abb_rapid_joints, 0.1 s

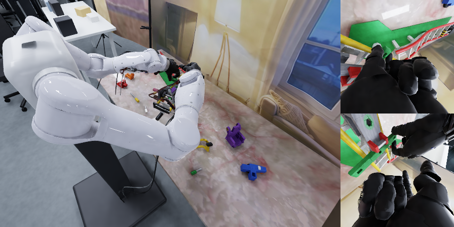R joints -36 -58 22 -79 29 11 0, 568 42 269, -9 100 -1, -87 -8 48, 39, tips -21 -126 181, -18 -177 185, -18 -134 104, -4 -136 98, 14 -135 95. L joints 54 -70 -43 -92 87 23 -64, 541 109 162, 5 -26 -96, 93 37 -5, 14, tips 16 141 191, 14 167 180, 1 131 108, 14 131 99, 30 132 94. Camera 39 -550 773, 39 54 -75, 81 -59 0
T_ROB_R: MoveAbsJ [-35.9,-58.2,22.0,-79.1,28.7,10.8,0.2], vmax, fine, tool0;
T_ROB_R: g_MoveTo 38.7;
T_ROB_R: Set_thumb [-21.0,-126.5,181.3];
T_ROB_R: Set_index [-17.6,-177.1,185.2];
T_ROB_R: Set_middle [-17.8,-134.1,104.2];
T_ROB_R: Set_ring [-4.1,-136.1,97.9];
T_ROB_R: Set_little [13.5,-134.6,95.1];
T_ROB_L: MoveAbsJ [54.3,-69.8,-42.9,-92.4,87.4,23.4,-64.3], vmax, fine, tool0;
T_ROB_L: g_MoveTo 14.2;
T_ROB_L: Set_thumb [16.3,141.4,190.9];
T_ROB_L: Set_index [13.5,166.8,179.5];
T_ROB_L: Set_middle [0.9,130.6,108.2];
T_ROB_L: Set_ring [14.0,130.7,98.6];
T_ROB_L: Set_little [30.2,131.7,94.0];

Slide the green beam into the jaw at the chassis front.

T_ROB_R: MoveAbsJ [-32.0,-55.2,21.0,-84.5,30.4,21.2,6.3], vmax, fine, tool0;
T_ROB_R: g_MoveTo 41.0;
T_ROB_R: Set_thumb [-20.8,-126.3,181.4];
T_ROB_R: Set_index [-17.3,-176.6,185.0];
T_ROB_R: Set_little [13.6,-134.6,95.3];
T_ROB_L: MoveAbsJ [55.7,-69.9,-42.0,-93.6,88.7,24.9,-66.1], vmax, fine, tool0;
T_ROB_L: g_MoveTo 0.0;
T_ROB_L: Set_thumb [16.2,141.6,190.8];
